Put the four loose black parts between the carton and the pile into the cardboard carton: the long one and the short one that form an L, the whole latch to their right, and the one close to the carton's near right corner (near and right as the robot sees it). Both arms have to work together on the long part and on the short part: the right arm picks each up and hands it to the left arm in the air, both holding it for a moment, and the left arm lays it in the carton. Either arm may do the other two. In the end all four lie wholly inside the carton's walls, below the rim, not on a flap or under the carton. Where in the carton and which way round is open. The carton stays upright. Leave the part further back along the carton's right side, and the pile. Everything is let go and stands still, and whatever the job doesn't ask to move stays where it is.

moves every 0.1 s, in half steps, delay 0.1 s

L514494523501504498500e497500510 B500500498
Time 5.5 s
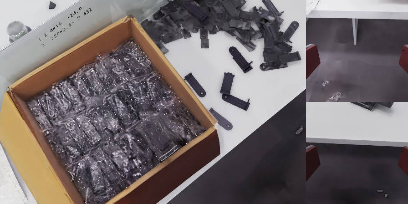C572 R646754334453569555576500565084e738714234 L495759187450564559577501564084e581716078 E500543

L557478581503514490500e487500539
L616446653507530482500e477498578
L675406704509546481500e470492611
L728368723510562482500e463480637
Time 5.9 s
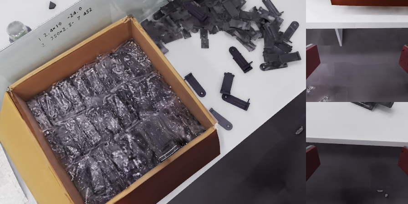C572 R646754333453569555576500565084e738714234 L513751211466566567586492551084e578716089 E500543

L643412629505540491500e478484584
L662398606504546495500e478474590
L764350622501576498500e471454630
L671400571502548501500e481466587
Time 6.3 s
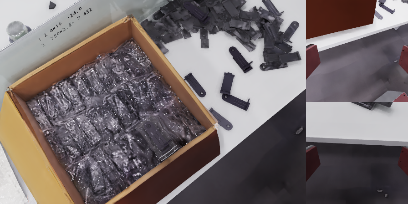C572 R646755334453569555576500565084e738714233 L565721247508565576599484503084e572709114 E500543

L663408538501548508500e486462580
L728382519497574519500e482438611
L721388492497574521500e486432609
L657424474497556521500e491444582
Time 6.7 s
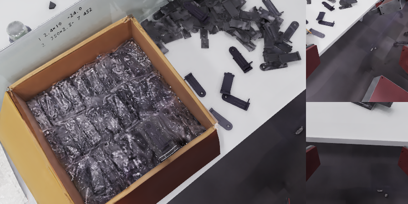C572 R646755334453569555576500565084e738714233 L600702251530567568594493465084e569700133 E500543

L589458479498534514500e495464546
L532488491500512506500e498488514
L504500498
hold
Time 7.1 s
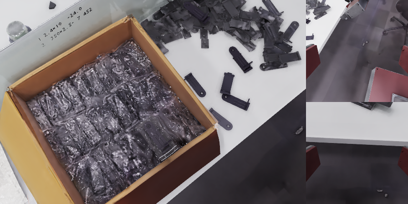C572 R646755334453569555576500565084e738714234 L617694248537571560585501447084e568693143 E500543

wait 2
B505500500
B510501500
B515501500
B518502499
B519502500
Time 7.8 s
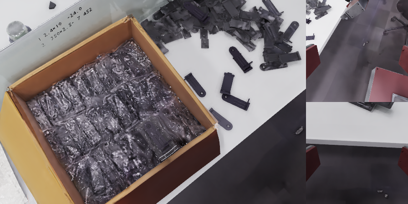C572 R645755335453569555576500565084e737714235 L615694249537571560585501447084e566693145 E500543

B519502500
B519502500
B519502500
B520502500
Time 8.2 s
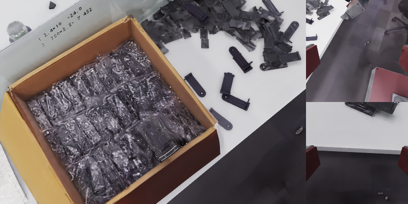C572 R642755338453569555576500565084e734714238 L612694252537571560585501447084e563693148 E500543

B520503500
B520503500
B520503500
B519502500
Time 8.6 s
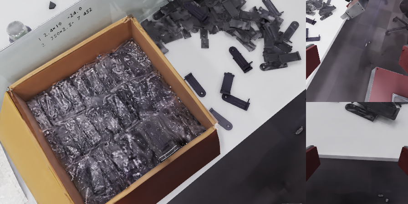C572 R638755342453569555576500565084e730714242 L608694256537571560585501447084e559693151 E500543

B519502500
B519502500
B519502500
B519503500
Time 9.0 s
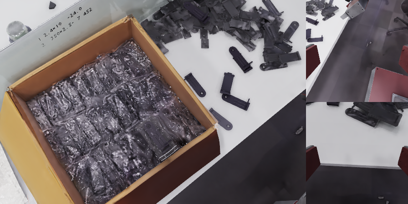C572 R634755346453569555576500565084e726714246 L605694260537571560585501447084e555693155 E500543

B520503500
B520503500
B520502500
B520502500
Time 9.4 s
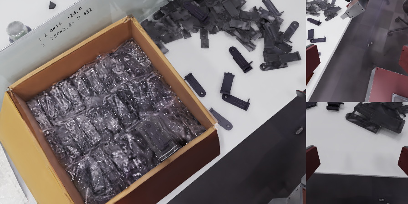C572 R631755349453569555576500565084e723714248 L601694263537571560585501447084e552693158 E500543

B519502500
B519502500
B519502500
B519502500
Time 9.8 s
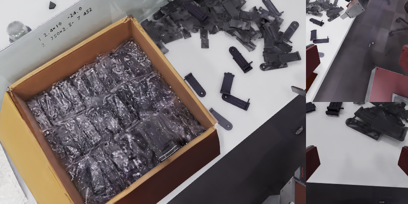C572 R628755352453569555576500565084e720714252 L598694266537571560585501447084e549693162 E500543

B519503500
B519503500
B520503500
B520502500
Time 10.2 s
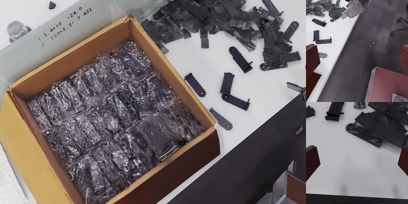C572 R624755355453569555576500565084e716714255 L595694269537571560585501447084e545693165 E500543

B520502500
B520502500
B519502500
B519502500
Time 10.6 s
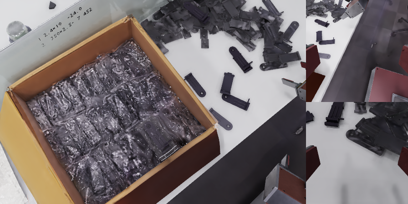C572 R621755359453569555576500565084e713714259 L591694273537571560585501447084e542693169 E500543

B519502500
B519503500
B519503500
B520503500
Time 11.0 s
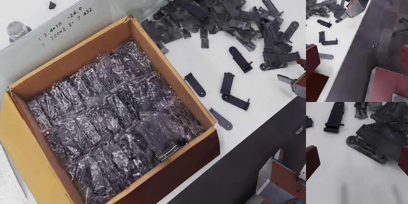C572 R617755362453569555576500565084e709714262 L588694276537571560585501447084e539693172 E500543

B520502500
B520502500
B520502500
B519502500
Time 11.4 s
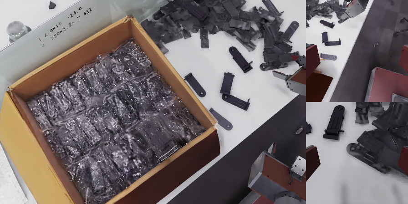C572 R614755366453569555576500565084e706714266 L584694280537571560585501447084e535693175 E500543

B519503500
B519503500
B519503500
B519502500
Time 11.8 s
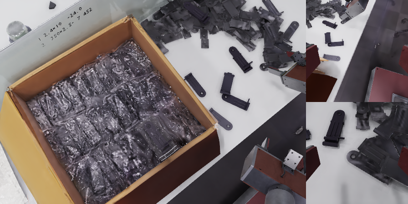C572 R610755369453569555576500565084e702714269 L581694283537571560585501447084e532693179 E500543

B519502500
B520502500
B520502500
B520502500
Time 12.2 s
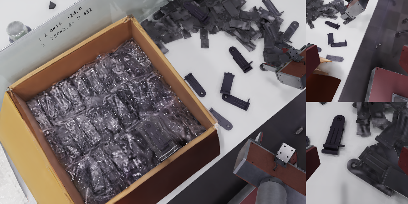C572 R607755373453569555576500565084e699714272 L577694287537571560585501447084e528693182 E500543

B520502500
B519503500
B519503500
B519503500
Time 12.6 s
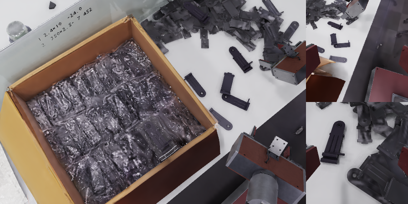C572 R603755376453569555576500565084e695714276 L574694290537571560585501447084e525693186 E500543

B519502500
B519502500
B520502499
B520502500
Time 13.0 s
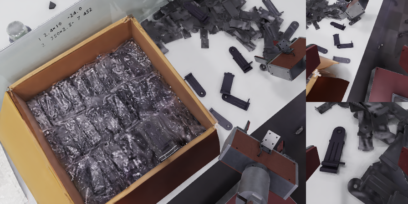C572 R600755380453569555576500565084e692714279 L570694293537571560585501447084e521693189 E500543

B520502500
B520502500
B519503500
B519503500
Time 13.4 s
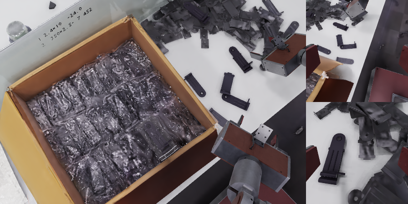C572 R596755383453569555576500565084e688714283 L567694297537571560585501447084e518693193 E500543

B519503500
B519502500
B519502500
B520502500
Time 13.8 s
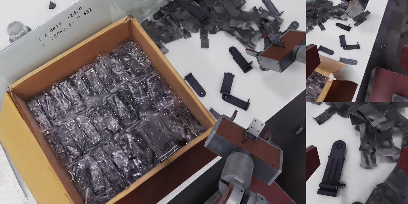C572 R593755386453569555576500565084e685714286 L563694300537571560585501447084e514693196 E500543

B520502500
B520503500
B520503500
B519503500
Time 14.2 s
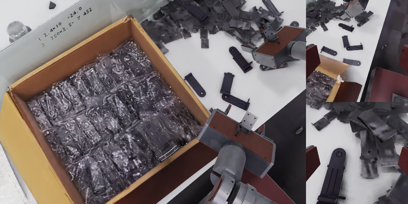C572 R589755390453569555576500565084e681714290 L560694304537571560585501447084e511693199 E500543

B519502500
B519502500
B519502500
B519502500
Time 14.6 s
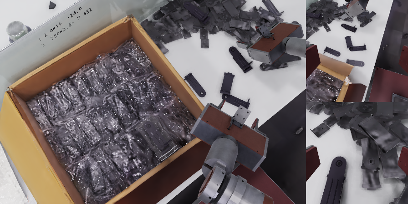C572 R586755393453569555576500565084e678714293 L556694307537571560585501447084e507693203 E500543

B519502500
B520502500
B520503500
B520503500
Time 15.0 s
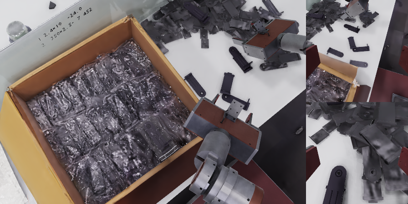C572 R583755397453569555576500565084e675714296 L553694311537571560585501447084e504693206 E500543

B520503500
B519502500
B519502500
B519502500
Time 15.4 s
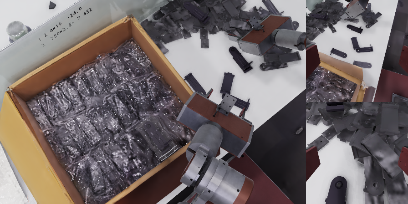C572 R579755400453569555576500565084e671714300 L549694314537571560585501447084e500693210 E500543

B519502500
B515502500
B510502500
B505501500
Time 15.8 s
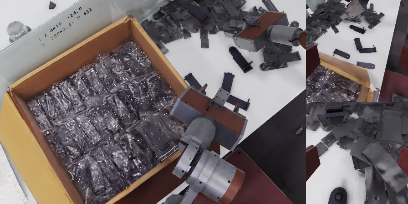C572 R576755403453569555576500565084e668714303 L546694317537571560585501447084e497693213 E500543

hold
hold
hold
R500504497497502500500e496500499
R498514490489508501500e483500496
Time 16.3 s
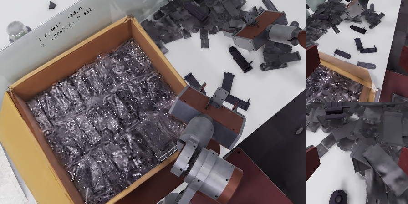C572 R575755404453569555576500565084e667714303 L546694318537571560585501447084e497693213 E500543

R497526479479516500500e466500494
R496534465470524498500e453498491
R496538452463532497500e441496489
R497542439459536496500e432494484
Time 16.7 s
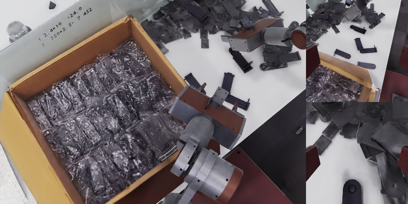C572 R575760398461579548585511551084e659713302 L546694318537571560585501447084e497693213 E500543

R497540426457540495500e426490481
R498532414454546492500e425486480
R499524407457546489500e425482480
R500514402459544486500e429480478
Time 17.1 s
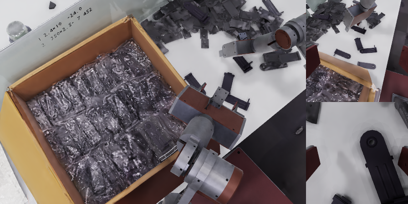C572 R575768381479593529597517515084e644711298 L546694318537571560585501447084e496693213 E500543

R500504405463542484500e433478480
R499498409468538485500e442480482
R500492423475532486500e453482484
R500490442481524489500e465486486
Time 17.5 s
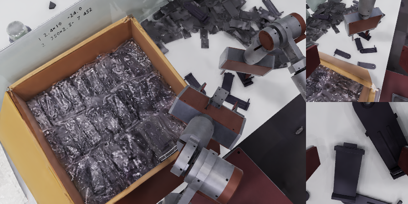C572 R576769362496600507598506480084e631707294 L546694318537571560585501447084e496693213 E500543

R499492465490514494500e478490492
R498498487e494498495
hold
hold
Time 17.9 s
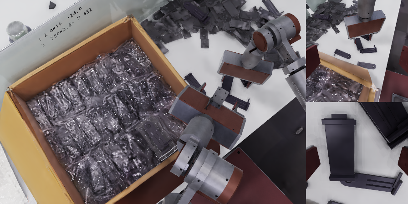C572 R576768355500600500596500471084e626705293 L546694318537571560585501447084e496693213 E500543

hold
hold
R496504507500500500475
R490510515500502500475
R487510518500502500490
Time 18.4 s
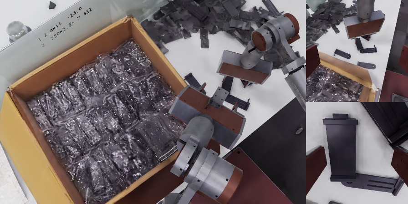C572 R575769356500600500596500471066e626705294 L546694318537571560585501447084e496693213 E500543

R487510518
R488512516500502500500e506498529
R490514512e511500528
R494516510500502500500
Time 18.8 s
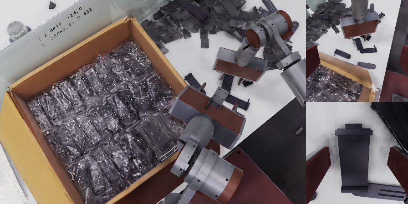C572 R572772359500600500595500470061e625704298 L546694318537571560585501447084e496693213 E500543

R496516507
R497512503
R499508502
R500504500500500500460
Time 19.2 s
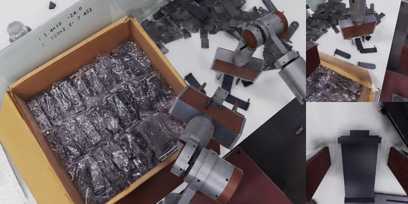C572 R571774360500600500595500469060e626704300 L546694318537571560585501447084e496693213 E500543

R500502500500500500460
R503498500500500500460e509504505
R501496498500500500465
R500498500500500500465
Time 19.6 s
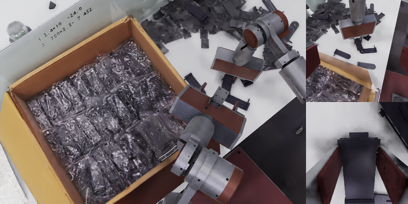C572 R572774360500600500595500468035e626704300 L546694318537571560584501446084e496693214 E500543

R500500500500500500465
R500478497
R497454495
R492426485500506500490
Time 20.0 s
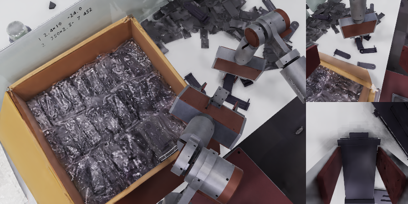C572 R572771360500600500595500468035e626704300 L546694318537571560584501446084e496693214 E500543

R485404477500512500490
R482400472500512500490
R482400469500512500490e479488506
R481400470500514500490e481486513
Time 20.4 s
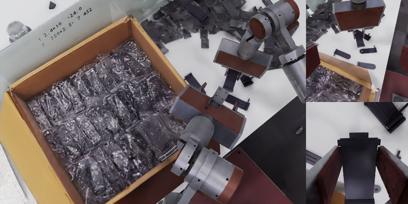C572 R570751355501600500592499460035e621701299 L546694318537571560584501446084e496693214 E500543

R482400472500512500490
R483400470499512502490
R481400470500512503490
R482412474502510501490
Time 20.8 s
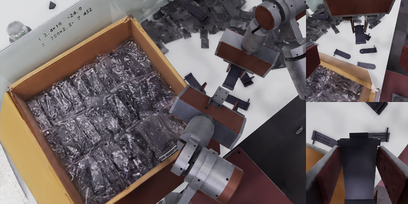C572 R566730349500600499587499451035e615697301 L546694318537571560584501446084e496693214 E500543

R486426480500510500490e478476526
R491458489e492488525
R498490499
hold
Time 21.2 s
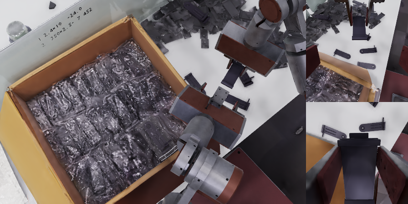C572 R563717345500600500584500446035e610692304 L546694318537571560584501446084e497693214 E500543

hold
L508508509e502498504
L525532535498500499500e507492511
L545558562e512486520
L551576575e516484524
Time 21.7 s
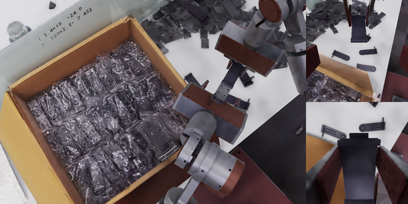C572 R563717345500600500584500446035e610693304 L549700323538571560584500446084e497692215 E500543

L545586573e516484524
L534576558e513486522
L520548535e508490512
L508516512e502496504
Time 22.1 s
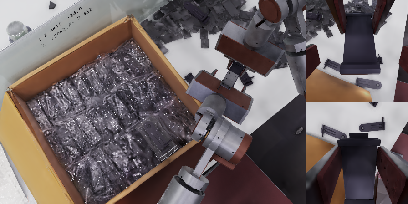C572 R563717345500600500584500446035e610693304 L558716336538571560585500447084e500689219 E500543

hold
hold
hold
hold
L500500500500500500460
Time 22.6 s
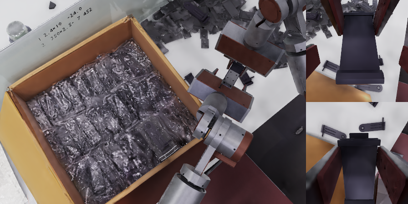C572 R563717345500600500584500446035e610693304 L559717337538571560584500446084e501689220 E500543

L500500500502500501460
L500500500500500500460
L498500499500500500460
L500498500500500500465
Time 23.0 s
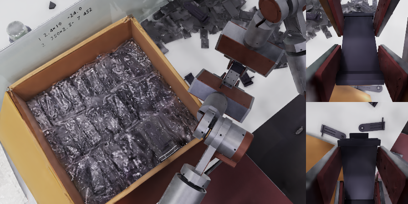C572 R563717345500600499584500446035e610693304 L559717337538571560584500446036e501689220 E500543

L500500500500500500465
L500500500500500500465
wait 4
R500500500500500500525
R500500500500500500525
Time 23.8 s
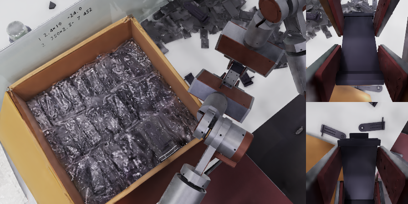C572 R563717345500600499584500446039e610693304 L559717337538571560584500446036e501689220 E500543

R500500500500500500517
hold
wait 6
L493482486
L484468473
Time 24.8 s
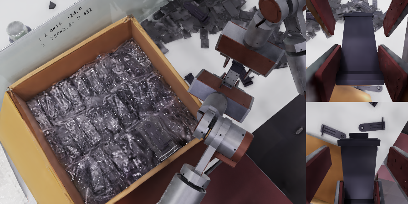C572 R563717345500600499584500446059e610693304 L559716337538571560584500446036e500689220 E500543

L467448459
L453432447
L437430457499494502490
L427432472499490502490e464488496
